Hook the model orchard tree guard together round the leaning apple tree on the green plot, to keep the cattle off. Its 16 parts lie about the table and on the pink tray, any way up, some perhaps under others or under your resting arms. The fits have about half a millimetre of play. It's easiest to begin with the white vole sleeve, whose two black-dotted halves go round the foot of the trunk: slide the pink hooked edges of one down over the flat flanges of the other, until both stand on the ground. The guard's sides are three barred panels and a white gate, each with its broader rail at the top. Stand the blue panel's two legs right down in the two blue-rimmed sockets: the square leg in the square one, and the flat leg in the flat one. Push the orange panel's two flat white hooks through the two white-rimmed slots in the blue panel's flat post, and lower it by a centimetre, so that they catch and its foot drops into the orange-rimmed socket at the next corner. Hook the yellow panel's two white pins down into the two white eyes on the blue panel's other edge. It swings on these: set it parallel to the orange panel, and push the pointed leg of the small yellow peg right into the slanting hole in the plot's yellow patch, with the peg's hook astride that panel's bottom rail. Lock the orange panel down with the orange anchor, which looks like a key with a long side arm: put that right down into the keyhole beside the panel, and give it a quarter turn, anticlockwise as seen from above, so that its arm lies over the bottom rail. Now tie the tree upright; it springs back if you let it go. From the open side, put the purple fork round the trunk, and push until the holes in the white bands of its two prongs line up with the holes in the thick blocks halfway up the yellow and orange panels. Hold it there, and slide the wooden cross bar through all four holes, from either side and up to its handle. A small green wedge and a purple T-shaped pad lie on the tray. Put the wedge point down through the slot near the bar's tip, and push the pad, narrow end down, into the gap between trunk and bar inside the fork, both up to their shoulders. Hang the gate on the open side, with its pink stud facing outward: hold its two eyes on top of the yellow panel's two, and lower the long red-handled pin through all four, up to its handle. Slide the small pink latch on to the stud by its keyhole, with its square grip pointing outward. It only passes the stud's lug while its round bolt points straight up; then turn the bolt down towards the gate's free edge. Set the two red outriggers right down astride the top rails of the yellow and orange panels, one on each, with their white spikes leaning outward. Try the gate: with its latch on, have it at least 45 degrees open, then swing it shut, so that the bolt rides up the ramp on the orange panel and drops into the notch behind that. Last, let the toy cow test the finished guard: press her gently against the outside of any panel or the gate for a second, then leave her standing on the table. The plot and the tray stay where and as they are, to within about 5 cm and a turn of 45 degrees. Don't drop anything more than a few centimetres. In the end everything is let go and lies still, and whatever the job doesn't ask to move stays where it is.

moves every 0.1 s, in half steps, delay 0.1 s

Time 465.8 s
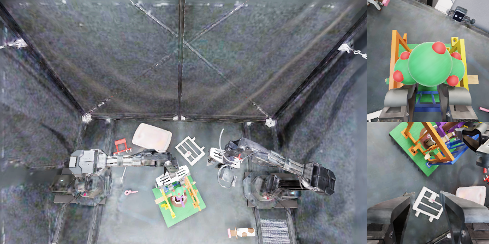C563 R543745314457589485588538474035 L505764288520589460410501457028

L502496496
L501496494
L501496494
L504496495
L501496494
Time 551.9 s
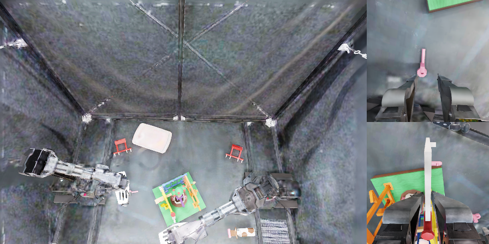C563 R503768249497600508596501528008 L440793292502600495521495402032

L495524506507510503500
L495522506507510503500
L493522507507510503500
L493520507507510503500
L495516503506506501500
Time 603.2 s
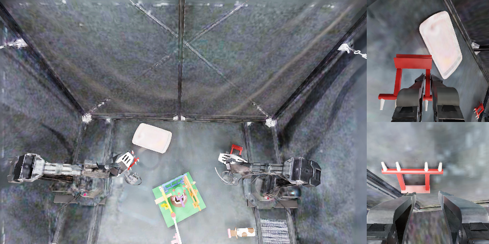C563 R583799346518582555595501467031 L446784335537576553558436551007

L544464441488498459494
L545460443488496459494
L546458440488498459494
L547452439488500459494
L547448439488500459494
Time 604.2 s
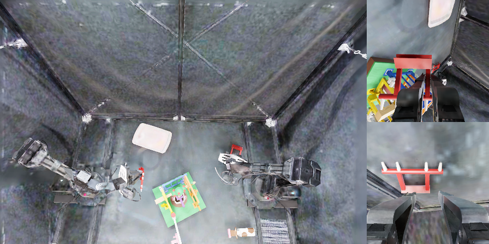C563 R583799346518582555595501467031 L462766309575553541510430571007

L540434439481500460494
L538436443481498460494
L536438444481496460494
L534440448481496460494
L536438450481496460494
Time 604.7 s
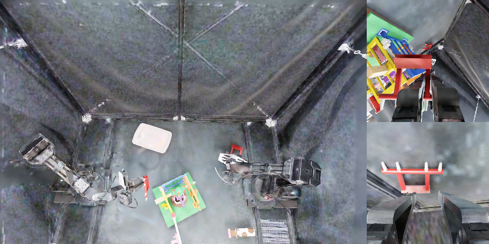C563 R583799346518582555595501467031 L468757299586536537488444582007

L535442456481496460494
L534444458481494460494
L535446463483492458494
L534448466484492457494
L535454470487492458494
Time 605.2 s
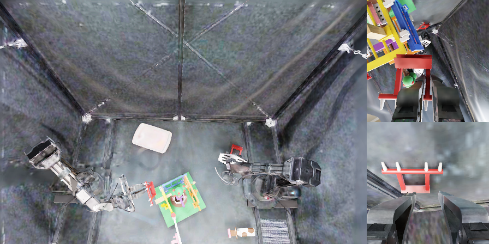C563 R583799346518582555595501467031 L474748292591516539468463588007

L536458474487490458494
L536462474487492455494
L533466471487496455494
L533476467489500457494
L532484465489502457494
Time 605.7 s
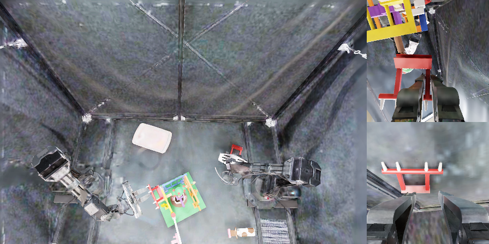C563 R583799346518582555595501467031 L481744288590493544456486588007

L523498471493502466494
L516506481495502476494
L511508487498502484494
L509504491499502488494
L507504493499500491494
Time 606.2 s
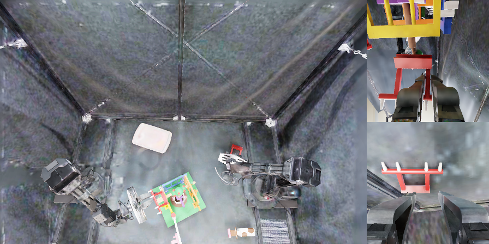C563 R583799346518582555595501467031 L484747283589481542457497590007

L507504495499500491494
L507504495497500490494
L505504494497500490494
L505498497500500493494
L505492497
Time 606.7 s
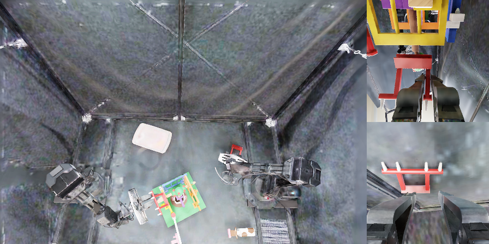C563 R583799346518582555595501467031 L484751282588478542457500590007

L504490499
L503490500
L503490500
L503490500
L503490500
L503490500
L503490500
L503492500
L503494500
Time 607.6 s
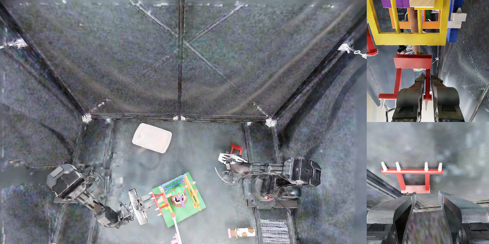C563 R583799346518582555595501467031 L485750282588477542457500590007

L502496499
L502496499
L502498499
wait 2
L502504499
L503510498499498498494
L502510499
L503512500
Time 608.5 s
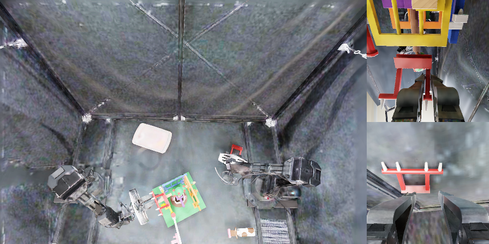C563 R583799346518582555595501467031 L485751282587476542457501590007

L501512502
L501512502
L501512502
L501508502
L501508502
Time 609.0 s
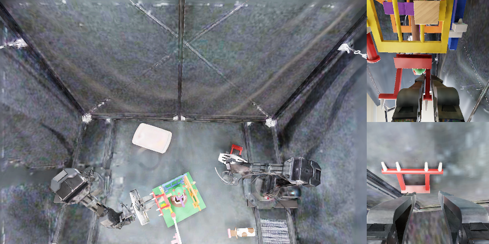C563 R583799346518582555595501467031 L485754282587476542457501590007

L500506503
L498506501
L498504501
hold
hold
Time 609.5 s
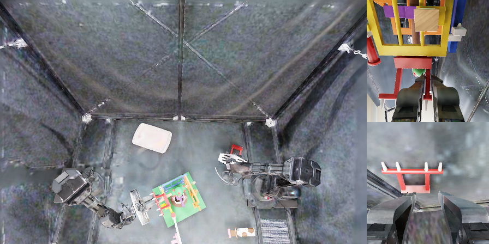C563 R583799346518582555595501467031 L485755282587476542456501590007

hold
L500504503
L500506500
L500508500
L500510500
L500512500
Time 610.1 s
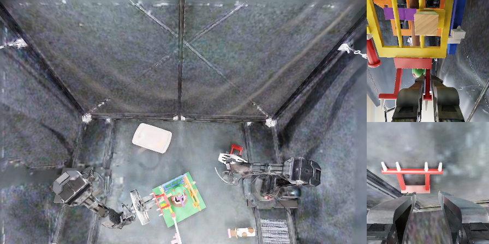C563 R583799346518582555595501467031 L485756282587476543456501590007

L500514500
L500512500
L498510501
L500512500
L500512500
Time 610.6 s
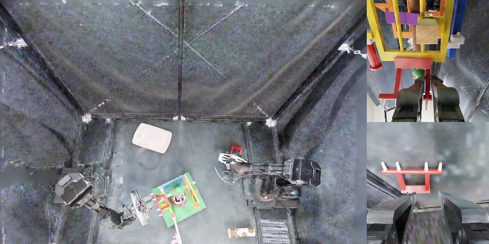C563 R583799346518582555595501467031 L485758282587475543456502590007

L500514500
L501514502
L500514500
L501512502
L500500500500500500494
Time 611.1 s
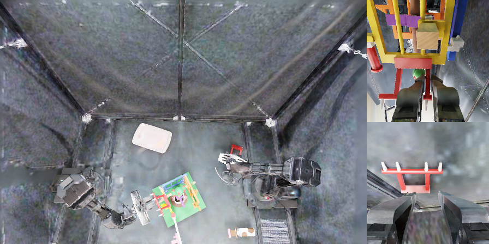C563 R583799346518582555595501467031 L485759282587474543456502590007

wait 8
L502502499500500500524
L502502499500500500524
L500500500500500500517
hold
L498496501
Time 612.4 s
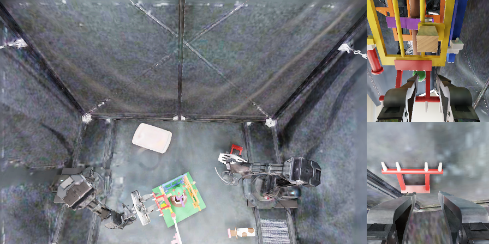C563 R583799346518582555595501467031 L485760282587475543456502590030

L498494501
L498494501
L498494501
L498494501
L498494501
L498494501
L498494501
L498494501
L498494501
L498496501
L500496500
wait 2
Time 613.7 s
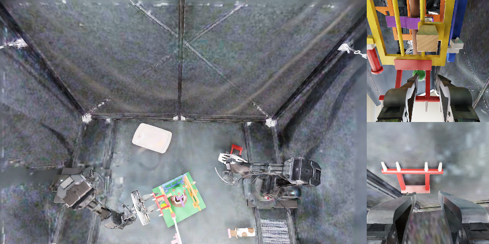C563 R583799346518582555595501467031 L485760282587475543456502590030

hold
hold
hold
hold
hold
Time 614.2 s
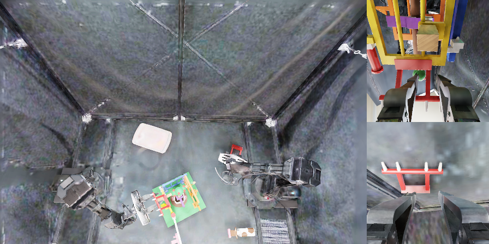C563 R583799346518582555595501467031 L485759282587475543456502590030

hold
hold
hold
hold
R501504504
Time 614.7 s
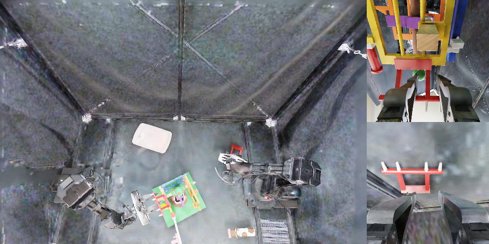C563 R583799347518582555595501468031 L485759282587475543456502590030

R500508507
R502510506
R503512508
R505514507
R506514505
R506514505
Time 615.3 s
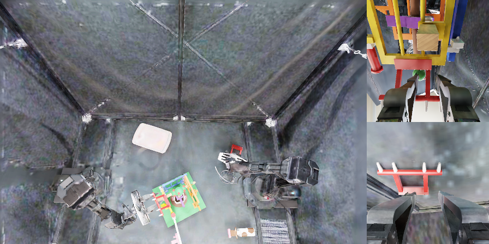C563 R583801348518582555595501468031 L485759282587475543456502590030

R507514507
R507512507
R507514507
R507516507
R506514505
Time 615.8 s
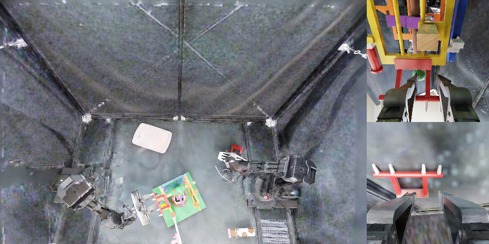C563 R584803350518582555595501468031 L485759282587475543456502590030

R508514504
R508514504
R508512504
R506512505
R507514507
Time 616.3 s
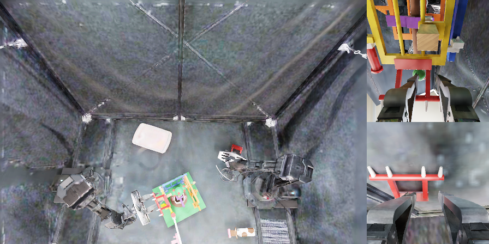C563 R584805352518582555595501468031 L485759282587475543456502590030

R508514504
R508514504
R509514506
R509514506
R508514504
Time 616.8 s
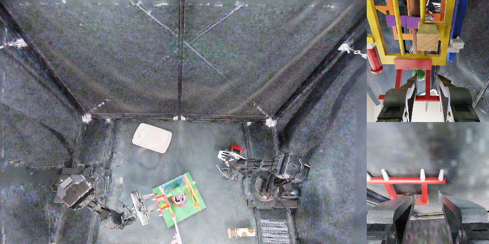C563 R585808354518582555595501468031 L485759282587475543456502590030

R506508501
R506506498
R506504498
R506502498
R506502498
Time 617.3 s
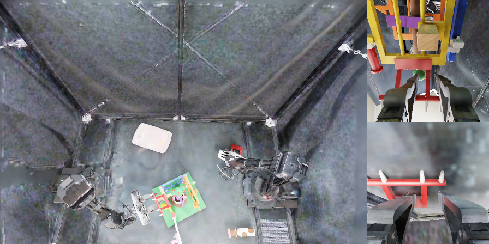C563 R585809354518582555595501468031 L485759282587475543456502590030

R506502498
R506502498
R505502497
R505502497
R503502498
R503502498
R503502498
R503502498
R503502498
R503502498
R503502498
R503502498
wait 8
R500500500500500500469
R502500499500500500469
R500500500500500500483
R500500500500500500493
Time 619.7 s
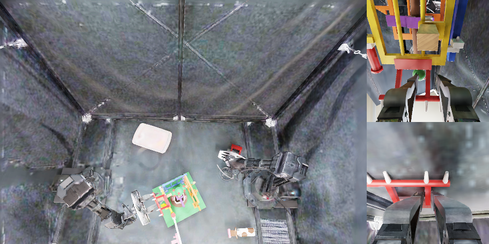C563 R585809354518582555595501468008 L485759282587475543456502590030

R500500500500500500493
R500500500500500500493
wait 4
R503474500 L477506489
R503448500 L456512477
R498430501505508504493 L433506472498498501500
R489424505509518509493 L421500473498496504500
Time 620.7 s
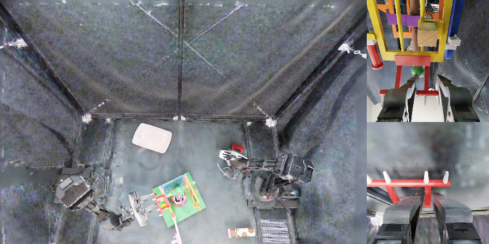C563 R587803353519581555594501466008 L480760280586474545455504589030

R485438506507516510493 L433494482
R476446500508522514493 L448490510492486506500
R473450497510530517493 L456490541484474509500
R471452494510534520493 L462494554478468514500
R470454492511536522493 L467498553475468513500
